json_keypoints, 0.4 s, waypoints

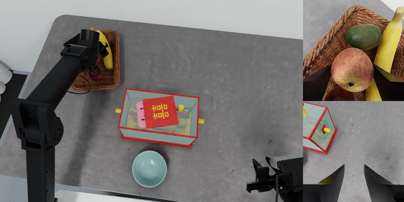R 227 -292 212, 62 16 -77, 25 -97 0, 35. L 603 317 65, 53 30 -79, 65 -74 16, 70. Camera 144 5 765, 38 4 -92, 11 -99 0
{"right": {"points": [151.7, -311.1, 304.3, 219.7, -265.5, 212.3, 233.5, -319.1, 212.6]}, "left": {"points": [539.3, 280.4, 159.3, 632.6, 283.4, 71.5, 574.4, 350.1, 57.6]}}

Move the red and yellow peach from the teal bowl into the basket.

{"right": {"points": [151.8, -311.1, 304.3, 219.7, -265.3, 212.3, 233.6, -319.1, 212.6]}, "left": {"points": [541.6, 280.0, 147.1, 632.8, 287.5, 60.2, 582.5, 345.9, 47.6]}}
